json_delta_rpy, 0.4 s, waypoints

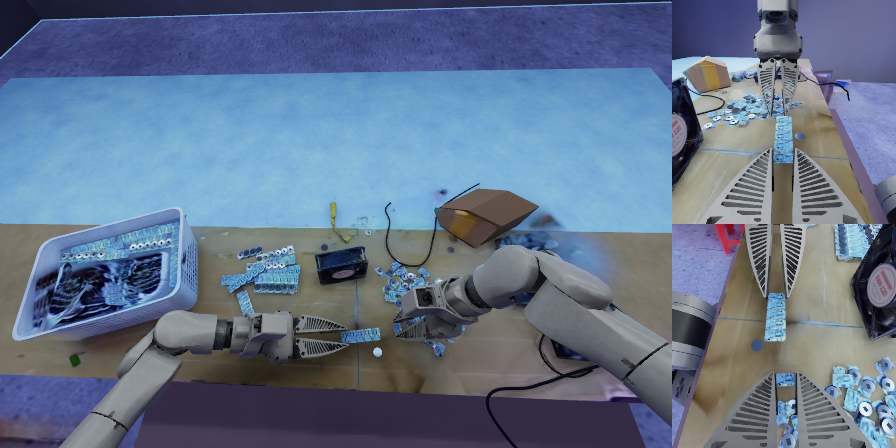R 567 -117 30, -4 42 -91, 99 10 0, 25. L 540 20 36, 9 -90 -43, -99 -11 0, 26. Camera 394 -9 759, 52 6 -85, 4 -100 -4

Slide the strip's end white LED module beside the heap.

{"right": {"position": {"x": -0.3, "y": -3.0, "z": -6.1}, "rotation": {"roll": -0.7, "pitch": -0.1, "yaw": 0.1}, "grip": 0.33}, "left": {"position": {"x": 0.1, "y": -0.6, "z": 0.6}, "rotation": {"roll": -0.1, "pitch": -0.1, "yaw": 0.0}, "grip": 0.00}}
